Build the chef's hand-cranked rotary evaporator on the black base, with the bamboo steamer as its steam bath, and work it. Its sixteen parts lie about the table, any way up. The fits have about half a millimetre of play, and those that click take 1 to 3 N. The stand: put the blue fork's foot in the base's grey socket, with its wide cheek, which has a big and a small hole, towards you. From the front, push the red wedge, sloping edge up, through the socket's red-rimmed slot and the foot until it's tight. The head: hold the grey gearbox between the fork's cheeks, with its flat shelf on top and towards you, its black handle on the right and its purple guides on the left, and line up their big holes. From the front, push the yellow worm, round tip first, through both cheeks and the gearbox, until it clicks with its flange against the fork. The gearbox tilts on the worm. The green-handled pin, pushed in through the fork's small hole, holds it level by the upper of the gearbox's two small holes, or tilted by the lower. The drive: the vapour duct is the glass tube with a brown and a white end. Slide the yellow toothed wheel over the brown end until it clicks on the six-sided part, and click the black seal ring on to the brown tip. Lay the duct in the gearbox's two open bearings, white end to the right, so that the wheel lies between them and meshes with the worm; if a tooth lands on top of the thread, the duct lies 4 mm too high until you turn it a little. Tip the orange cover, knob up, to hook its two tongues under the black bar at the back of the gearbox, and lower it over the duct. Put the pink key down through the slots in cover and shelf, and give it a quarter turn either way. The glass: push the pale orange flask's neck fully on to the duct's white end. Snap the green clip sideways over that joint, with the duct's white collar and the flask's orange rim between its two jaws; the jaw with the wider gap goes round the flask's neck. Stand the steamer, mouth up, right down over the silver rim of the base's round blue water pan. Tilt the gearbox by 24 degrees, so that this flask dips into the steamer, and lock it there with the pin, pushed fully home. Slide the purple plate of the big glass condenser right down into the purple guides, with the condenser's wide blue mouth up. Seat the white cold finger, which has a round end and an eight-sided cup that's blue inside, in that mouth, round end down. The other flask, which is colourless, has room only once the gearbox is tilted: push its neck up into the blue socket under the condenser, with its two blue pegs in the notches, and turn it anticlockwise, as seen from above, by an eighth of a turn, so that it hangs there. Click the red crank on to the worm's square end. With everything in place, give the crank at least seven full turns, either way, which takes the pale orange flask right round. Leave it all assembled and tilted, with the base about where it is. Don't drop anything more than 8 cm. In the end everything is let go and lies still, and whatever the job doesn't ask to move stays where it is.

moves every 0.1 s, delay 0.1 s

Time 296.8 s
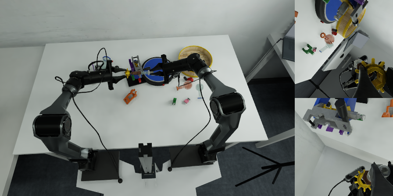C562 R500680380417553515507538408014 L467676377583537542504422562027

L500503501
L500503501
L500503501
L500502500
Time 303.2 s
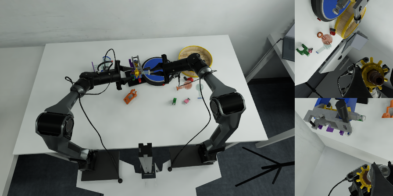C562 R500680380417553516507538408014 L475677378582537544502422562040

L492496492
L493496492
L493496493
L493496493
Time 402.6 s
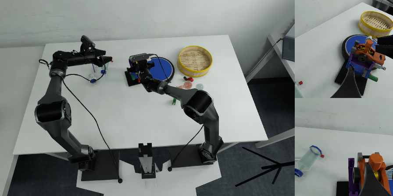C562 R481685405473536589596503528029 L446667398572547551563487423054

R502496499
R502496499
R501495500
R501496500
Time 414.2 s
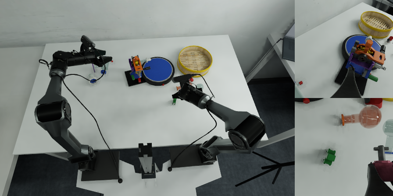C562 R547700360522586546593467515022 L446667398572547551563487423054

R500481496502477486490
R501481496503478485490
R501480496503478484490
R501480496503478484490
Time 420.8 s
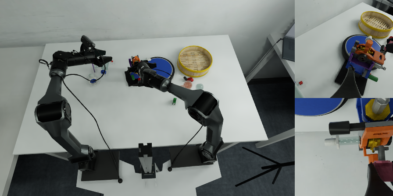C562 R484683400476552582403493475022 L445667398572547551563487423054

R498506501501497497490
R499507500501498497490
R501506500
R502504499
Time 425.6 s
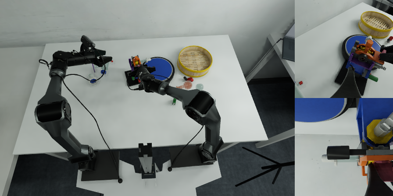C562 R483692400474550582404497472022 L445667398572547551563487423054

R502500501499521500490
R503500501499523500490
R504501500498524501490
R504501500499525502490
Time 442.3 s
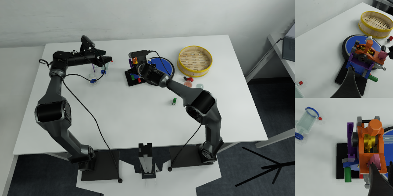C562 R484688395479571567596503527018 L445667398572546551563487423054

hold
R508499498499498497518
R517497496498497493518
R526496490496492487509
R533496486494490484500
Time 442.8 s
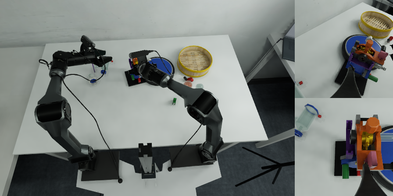C562 R487686394481573565595498531035 L445667398572546551563487423054

R535497482493487482500
R535497480492485482500
R532497477492484483500
R531498476491483485500
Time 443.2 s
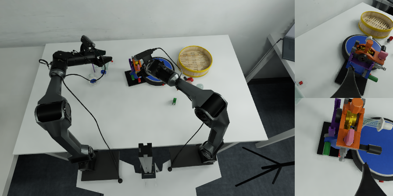C562 R498684388486581557587483545035 L445667398572546551563487423054

R528498474491482486500
R527499474491481487500
R524498472491480488500
R522498472491480489500
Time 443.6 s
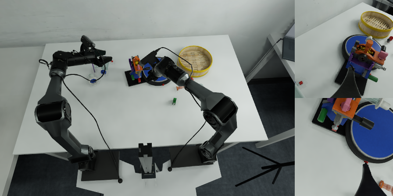C562 R508682379488587547573475564035 L445667398572546551563487423054

R520498471491479491500
R519499471491479492500
R519506480491479491500
R519512489491479491500
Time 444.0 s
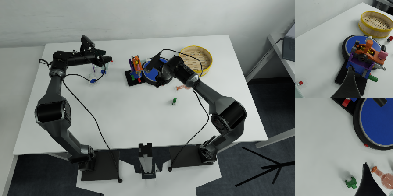C562 R514681371488592538556475579035 L445667398572546551563487423054

R521522504491480490500
R522529513492481490500
R516527514493486492500
R516529516493486493500
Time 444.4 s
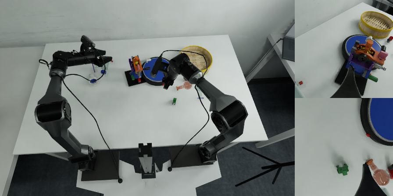C562 R522687373492596528533476591035 L445667398572546551563487423054

R519531517493485493500
R517527516494487495500
R519528516493486495500
R520530517493485496500
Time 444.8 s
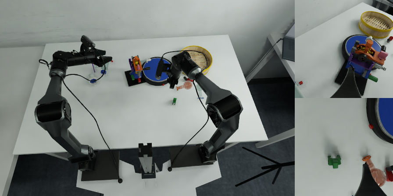C562 R528695377496598520519481596035 L445667398572546551563487423054

R518527515494487497500
R520529514493486497500
R522530515493486498500
R518525513494488499500
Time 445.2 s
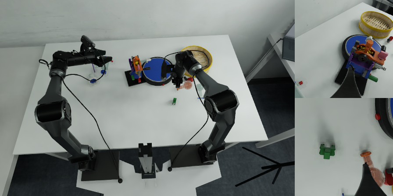C562 R535704381498599512503488599035 L445667398572546551563487423054

R517524510494489499500
R515521509495490500500
R514520508495491500500
R512519506496492501500
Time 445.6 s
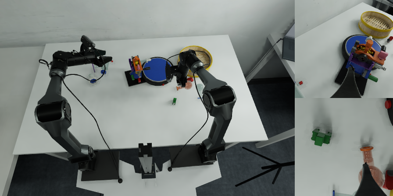C562 R541709384499600507492493599035 L445667398572546551563487423054

R510516505497493501500
R508514505497495501500
R507513505497496501500
R504510504498497501500
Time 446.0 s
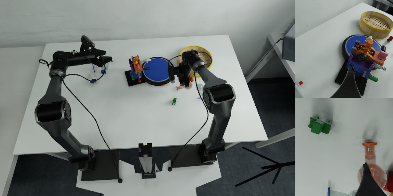C562 R544713385499600503485497599035 L445667398572546551563487423054

R503509504498497502500
R504510504498497502500
R505511504498497502500
R505511504498498501500
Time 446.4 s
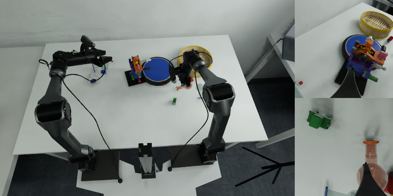C562 R546715385498600501481499598035 L445667398572546551563487423054

R503508503
R501507503
R500505503
R500505503
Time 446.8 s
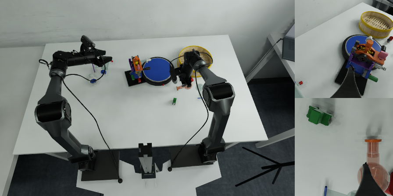C562 R547716385499600500480500598035 L445667398572546551563487423054

R500505503
R500505503
R500504502
R500502502
hold
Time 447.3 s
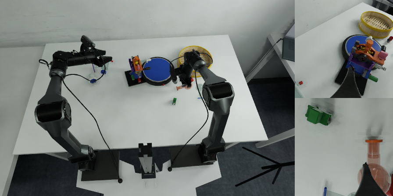C562 R547717386498600499480500598035 L445667398572546551563487423054

hold
hold
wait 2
R499510500
R499519500500500498500
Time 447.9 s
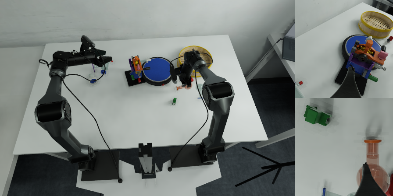C562 R547717386498600500480500598035 L445667398572546551563487423054

R499524500
R499518498
R500515497
R500513497
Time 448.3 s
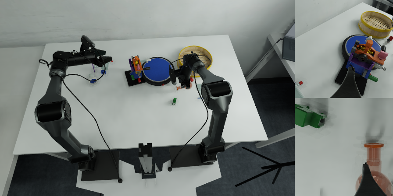C562 R547723387498600500481499598035 L445667398572546551563487423054

R500514497
R500513497
R500512497
R500509496
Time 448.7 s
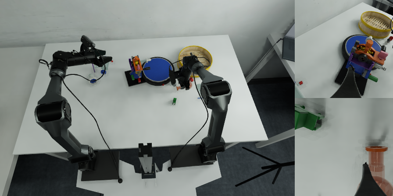C562 R546727387498600500481499598035 L445667398572546551563487423054

R500509496
R500510496
R501509496
R501507496
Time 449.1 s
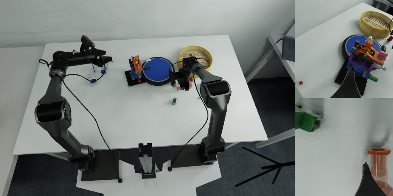C562 R546728387498600500481499598035 L445667398572546551563487423054

R500504496
R500503496
R500503496
R500502497
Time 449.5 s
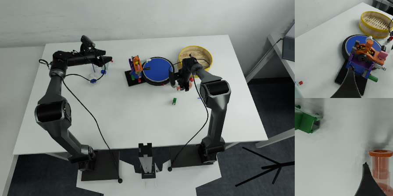C562 R546729387498600500481500598035 L445667398572546551563487423054

hold
hold
hold
hold
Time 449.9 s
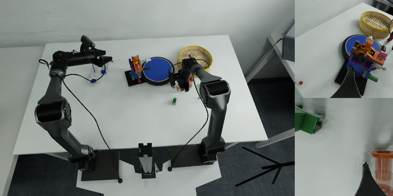C562 R547730386499600500481500598035 L445667398572546551563487423054

R500500500500500499473
R500500500500500499473
R500500500500500500486
R500500500500500500488
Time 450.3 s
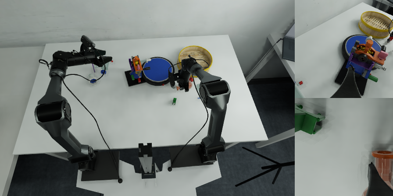C562 R547730386500600500481500598020 L445667398572546551563487423054

R500500500500500500488
R500500500500500500488
R501496500
R500491500
R500482500
R500473500
R500474501
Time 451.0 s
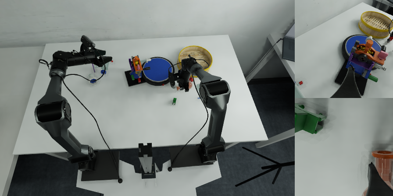C562 R547728386500600498481502598020 L445667398572546551563487423054

R500479502
R500486502
R500490502
R500490503
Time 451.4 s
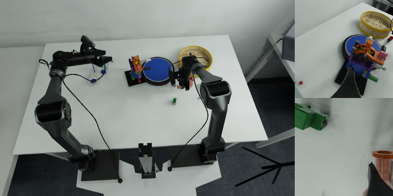C562 R547725386500600498481502598020 L445667398572546551563487423054

R500491502
R500494502
R500497501
hold
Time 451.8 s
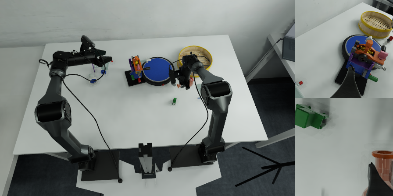C562 R546723386499600500481500598020 L445667398572546551563487423054

hold
hold
R492497508503499503490 L510502503
R484495517507498505490 L520505505
R476491526511497507490 L529507507
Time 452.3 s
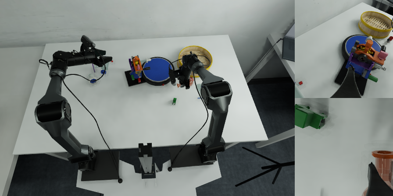C562 R546722388499600502481498598020 L447668399572547551563487423054

R470489532513496509490 L535509507
R470490532513496509490 L533509506
R470489532513496509490 L530509505
R470489531513496509490 L527509504
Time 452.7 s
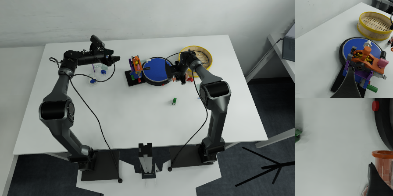C562 R537717397489598515478483596020 L457670401572547551562489423054

R471489530512496509490 L524508503
R470487530512497509490 L522508501
R469485531513497509490 L520508501
R472486528512497509490 L517507500
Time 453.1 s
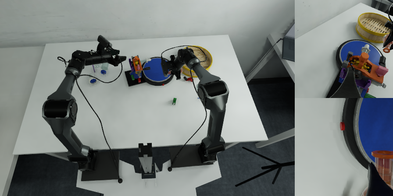C562 R528712405480594527477469592020 L464672403572547551562489423054

R471483528513497509490 L516507500
R471481528513497509490 L515506499
R475484524512498508490 L513506499
R477485521511498507490 L509505499
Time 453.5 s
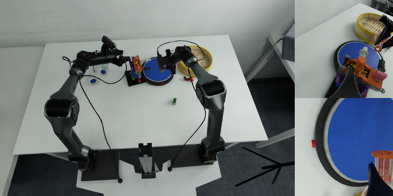C562 R520706413471588537478456587020 L468673403572547551562489423054

R479487519509498506490 L505504499
R480488518509498506490 L504504499
R486492513506499504490 L503503499
R487494511506499504490 L504503499
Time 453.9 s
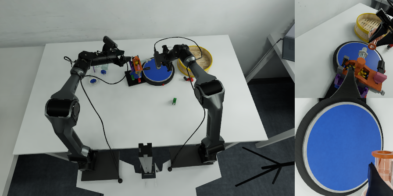C562 R514702417465583543479448583020 L468673403572547551563489423054

R488494510505500504490 L504503499
R488494510505500504490 L503503499
R489494510505500503490 L501502499
R491497508504500503490
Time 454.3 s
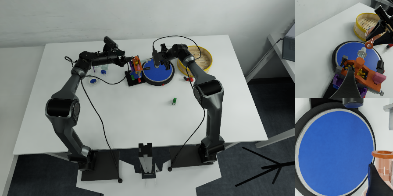C562 R512700418463581546479445581020 L469674403572547551562487423054

R491498507503500502490
R490499506503500502490
R488499505502500502490
R490499505502500502490
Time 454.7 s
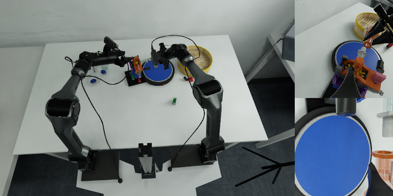C562 R509699418462580546479444580020 L469674403572547551562487423054

R493500505
R496501505
R497502505
R497502505
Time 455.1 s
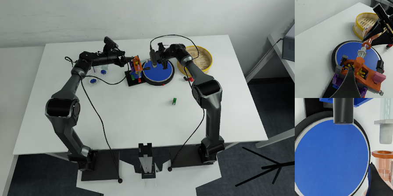C562 R508699418462580546479443580020 L469674403572547551562487423054

R497502504
R498501504
R498500503
hold
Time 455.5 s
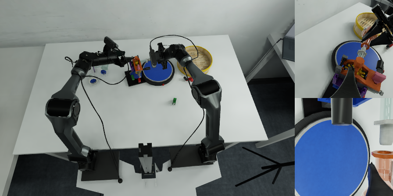C562 R508699419462579547480443579020 L469674403572547551562487423054

hold
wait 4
R499499499
R497499498500501500490
R496499498
